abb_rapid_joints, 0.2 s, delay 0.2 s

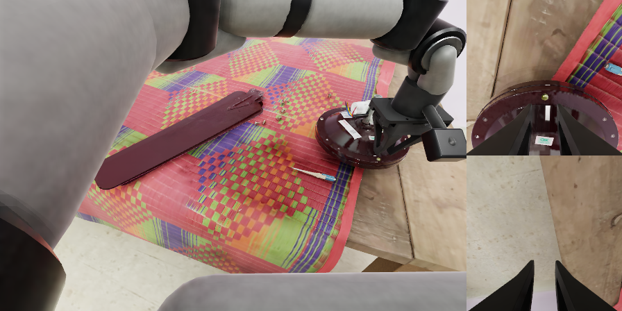R joints -66 94 -49 -88 -9 -71 -75, 376 -455 148, 8 -5 -100, 56 83 0, 19. L joints -93 -5 -75 -79 0 -16 -80, 380 -224 78, 0 1 -100, 1 100 1, 22. Torso joints 120. Base. Camera 66 59 384, 70 1 -71, 0 -100 -2
T_ROB_R: MoveAbsJ [-66.1,93.7,-48.5,-88.0,-9.3,-70.5,-75.4], vmax, fine, tool0;
T_ROB_R: g_MoveTo 18.7;
T_ROB_L: MoveAbsJ [-92.6,-5.2,-74.8,-78.7,-0.2,-15.5,-80.1], vmax, fine, tool0;
T_ROB_L: g_MoveTo 22.3;
Set_torso [120.0];
Set_base [0.0,0.0,0.0];

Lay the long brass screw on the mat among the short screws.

T_ROB_R: g_MoveTo 20.2;
T_ROB_L: MoveAbsJ [-92.1,-5.7,-75.6,-78.7,-0.2,-15.6,-79.3], vmax, fine, tool0;
T_ROB_L: g_MoveTo 23.0;
Set_base [-0.2,-0.1,0.0];
